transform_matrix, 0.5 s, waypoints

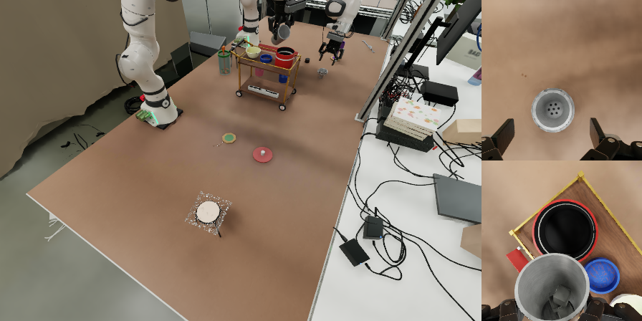R 448 -11 334, 6 7 -100, -58 -81 -9, 63. L 665 320 95, -9 -33 -94, -97 25 0, 87. Camera 825 -1088 780, -30 52 -80, 87 49 -1
right matrix: 0.812 -0.581 0.061 0.448 -0.584 -0.809 0.072 -0.011 0.007 -0.094 -0.996 0.334; gripper: 0.063
left matrix: -0.231 -0.969 -0.085 0.665 -0.912 0.246 -0.327 0.320 0.338 0.002 -0.941 0.095; gripper: 0.087

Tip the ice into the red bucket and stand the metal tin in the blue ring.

right matrix: 0.807 -0.589 0.042 0.452 -0.591 -0.805 0.051 -0.010 0.004 -0.066 -0.998 0.325; gripper: 0.022
left matrix: -0.231 -0.970 -0.081 0.666 -0.913 0.245 -0.326 0.318 0.336 -0.001 -0.942 0.095
